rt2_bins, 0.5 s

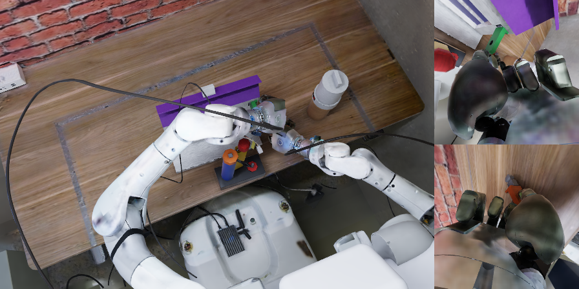R 431 -237 23, 31 -27 -91, -67 -74 0, 9, tips 44 -151 235, 44 -168 235, 32 -140 150, 53 -143 142, 67 -149 120. L 431 -122 268, 37 -3 -93, -8 -100 0, 35, tips -9 144 239, -8 191 237, 4 149 142, 22 153 132, 41 163 118. Camera 101 162 1357, 28 -12 -95, -39 -92 0

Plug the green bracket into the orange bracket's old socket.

0 128 129 129 126 128 128 163 126 136 132 127 118 132 128 128 128 128 128 128 128 128 128 128 128 128 128 128 128 163 128 128 128 128 128 128 128 128 128 128 128 128 128 128 128
